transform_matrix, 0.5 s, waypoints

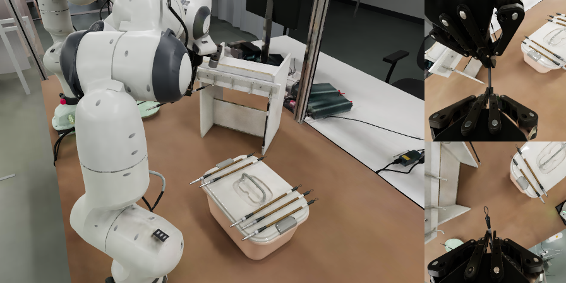R 355 -48 354, -10 8 -99, -58 -81 0, 14. L 302 -7 317, 59 -2 -81, -43 -85 -30, 6. Camera -12 -938 878, 36 70 -62, 89 -46 -1
right matrix: 0.808 -0.580 -0.104 0.355 -0.575 -0.815 0.076 -0.048 -0.128 -0.002 -0.992 0.354; gripper: 0.014
left matrix: 0.682 -0.433 0.590 0.302 -0.525 -0.851 -0.017 -0.007 0.509 -0.298 -0.807 0.317; gripper: 0.006

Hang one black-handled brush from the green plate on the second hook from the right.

right matrix: 0.809 -0.579 -0.101 0.359 -0.575 -0.816 0.063 -0.047 -0.119 0.007 -0.993 0.349; gripper: 0.000
left matrix: 0.684 -0.429 0.590 0.303 -0.522 -0.853 -0.015 -0.006 0.510 -0.298 -0.807 0.316; gripper: 0.000
